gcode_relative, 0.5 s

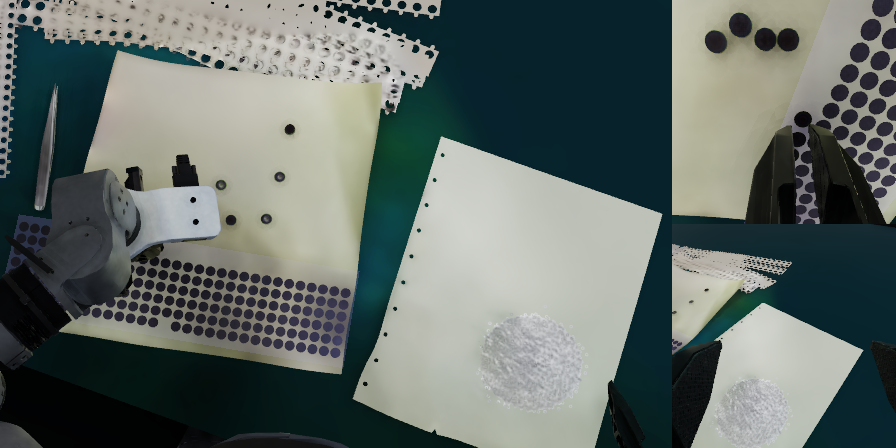R 166 -275 175, 88 40 -26, 40 -92 -6, 82. L 266 177 14, 2 -10 -99, -97 -25 1, 8. Camera 103 -18 960, 21 2 -98, 8 -100 0

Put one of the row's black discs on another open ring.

T2 G91 G1 X0.6 Y-1.9 Z6.3 A0.0 B0.1 C0.5 S0.0
